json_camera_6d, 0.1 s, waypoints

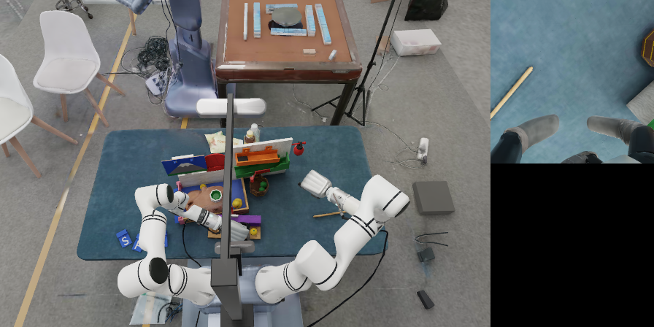R 266 117 1200, -4 38 92, -78 -59 21, 26, tips 2 97 122, -13 120 150, -15 79 83, -30 81 74, -49 81 77. L -16 291 1251, 20 26 94, 80 51 -31, 41, tips 6 89 127, 26 126 147, 27 71 84, 38 80 72, 51 86 60. Camera 1290, 0 -52 -85
{"right": {"position": [0.266, 0.117, 1.200], "rotation": [-0.623, 0.714, -0.320, -0.781, -0.588, 0.209], "gripper": 0.026, "thumb": [0.002, 0.097, 0.122], "index": [-0.013, 0.120, 0.150], "middle": [-0.015, 0.079, 0.083], "ring": [-0.030, 0.081, 0.074], "little": [-0.049, 0.081, 0.077]}, "left": {"position": [-0.016, 0.291, 1.251], "rotation": [0.567, -0.817, 0.107, 0.800, 0.515, -0.309], "gripper": 0.041, "thumb": [0.006, 0.089, 0.127], "index": [0.026, 0.126, 0.147], "middle": [0.027, 0.071, 0.084], "ring": [0.038, 0.080, 0.072], "little": [0.051, 0.086, 0.060]}}

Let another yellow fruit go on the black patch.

{"right": {"position": [0.266, 0.117, 1.200], "rotation": [-0.617, 0.721, -0.315, -0.786, -0.582, 0.206], "gripper": 0.026, "thumb": [0.002, 0.097, 0.121], "index": [-0.013, 0.120, 0.150], "middle": [-0.015, 0.079, 0.083], "ring": [-0.030, 0.081, 0.074], "little": [-0.049, 0.081, 0.077]}, "left": {"position": [-0.013, 0.294, 1.261], "rotation": [0.570, -0.815, 0.101, 0.796, 0.518, -0.313], "gripper": 0.041, "thumb": [0.005, 0.090, 0.126], "index": [0.026, 0.126, 0.147], "middle": [0.027, 0.071, 0.084], "ring": [0.038, 0.080, 0.072], "little": [0.051, 0.086, 0.060]}}
